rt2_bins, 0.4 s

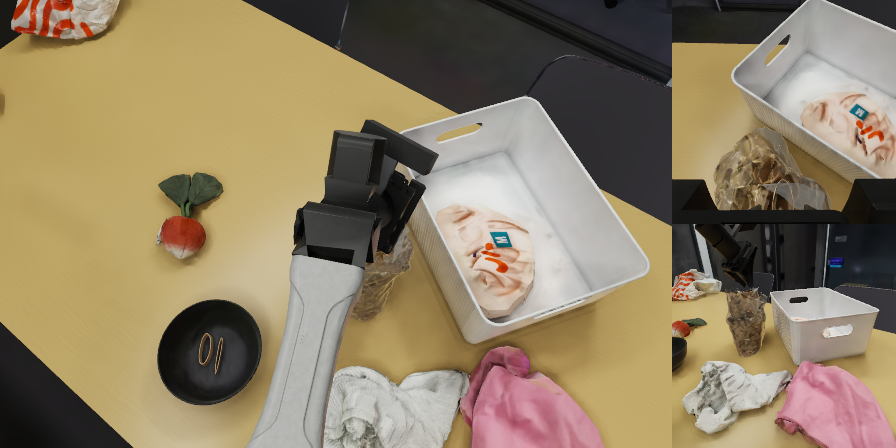R 460 116 238, 70 -6 -72, -8 -100 1, 37. Camera 157 4 863, 39 24 -89, 51 -86 -1

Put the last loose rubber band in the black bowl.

0 128 128 116 128 129 128 129
